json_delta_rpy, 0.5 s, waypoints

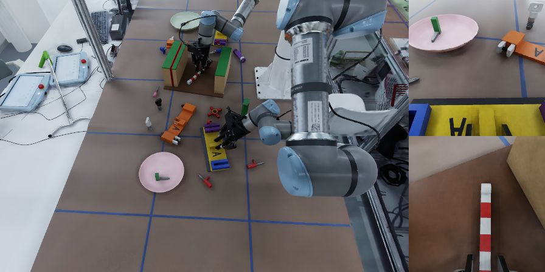R 455 -64 34, 16 23 -96, 82 -57 0, 34. L 345 449 32, 69 13 -71, 19 -98 0, 40. Camera 377 1112 1026, 3 -58 -82, -100 -4 0

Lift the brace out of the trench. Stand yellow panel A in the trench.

{"right": {"position": {"x": 0.8, "y": 1.0, "z": -5.5}}, "left": {"position": {"x": 3.7, "y": -0.5, "z": -3.9}, "rotation": {"roll": -0.1, "pitch": 0.0, "yaw": 0.0}}}
